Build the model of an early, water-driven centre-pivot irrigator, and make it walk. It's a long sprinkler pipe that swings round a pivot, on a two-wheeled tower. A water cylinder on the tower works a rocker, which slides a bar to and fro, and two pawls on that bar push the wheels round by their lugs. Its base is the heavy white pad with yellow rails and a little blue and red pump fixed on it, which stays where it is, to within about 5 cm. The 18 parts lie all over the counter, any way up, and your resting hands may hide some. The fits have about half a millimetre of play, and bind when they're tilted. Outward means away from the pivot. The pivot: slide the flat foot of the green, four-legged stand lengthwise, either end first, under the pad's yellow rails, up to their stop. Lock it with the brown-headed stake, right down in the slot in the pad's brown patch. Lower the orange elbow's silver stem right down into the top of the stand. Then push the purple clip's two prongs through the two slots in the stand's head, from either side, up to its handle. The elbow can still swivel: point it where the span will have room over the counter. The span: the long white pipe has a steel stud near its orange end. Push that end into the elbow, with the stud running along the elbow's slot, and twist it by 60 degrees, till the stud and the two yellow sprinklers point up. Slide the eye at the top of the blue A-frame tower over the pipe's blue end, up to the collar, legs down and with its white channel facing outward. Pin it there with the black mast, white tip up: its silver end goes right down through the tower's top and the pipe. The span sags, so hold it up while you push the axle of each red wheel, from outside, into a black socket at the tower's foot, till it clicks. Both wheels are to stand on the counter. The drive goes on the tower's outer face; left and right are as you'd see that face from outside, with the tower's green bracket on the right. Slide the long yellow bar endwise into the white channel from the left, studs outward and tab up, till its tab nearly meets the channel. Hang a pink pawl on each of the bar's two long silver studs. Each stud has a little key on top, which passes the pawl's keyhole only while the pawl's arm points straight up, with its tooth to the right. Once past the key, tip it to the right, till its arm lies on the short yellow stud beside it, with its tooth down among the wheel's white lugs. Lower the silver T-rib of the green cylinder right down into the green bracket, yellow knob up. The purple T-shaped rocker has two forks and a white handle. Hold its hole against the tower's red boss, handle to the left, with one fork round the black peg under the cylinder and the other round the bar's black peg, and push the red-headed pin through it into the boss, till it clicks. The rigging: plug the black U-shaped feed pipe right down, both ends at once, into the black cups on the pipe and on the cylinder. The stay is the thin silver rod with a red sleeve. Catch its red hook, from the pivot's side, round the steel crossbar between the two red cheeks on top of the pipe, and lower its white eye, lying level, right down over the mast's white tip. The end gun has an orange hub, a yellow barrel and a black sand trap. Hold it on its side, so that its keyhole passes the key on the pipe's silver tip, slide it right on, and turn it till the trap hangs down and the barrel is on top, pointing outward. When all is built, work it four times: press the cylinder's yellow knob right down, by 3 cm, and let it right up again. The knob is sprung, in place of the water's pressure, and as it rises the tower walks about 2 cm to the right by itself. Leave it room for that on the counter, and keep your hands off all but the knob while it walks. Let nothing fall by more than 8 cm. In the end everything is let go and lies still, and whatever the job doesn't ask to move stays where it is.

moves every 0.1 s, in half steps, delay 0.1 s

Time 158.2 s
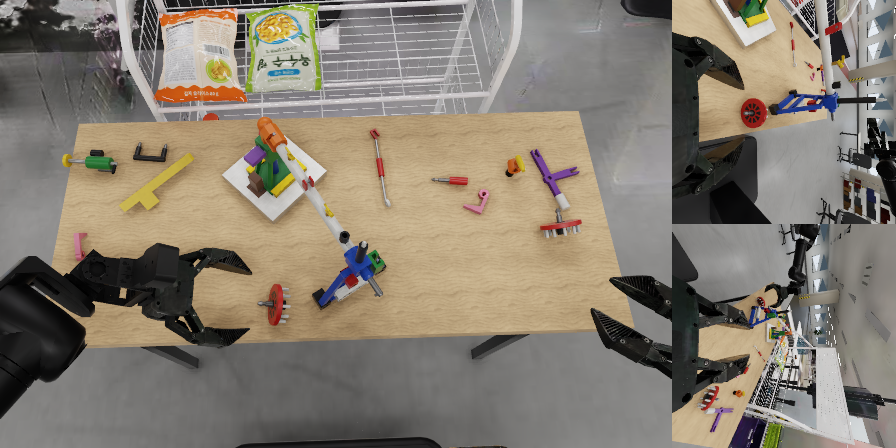C568 R583655291424522562563500578046e617616171 L472700298581559503503500400086e391633221

L502496500
L502496500
L504496500
L504496500
L504496500
L504496498
L504496498
L502496500
L502496498
L502496498
L502496498
L502496498
L502496498
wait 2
L518510501
L534522502
L536524500
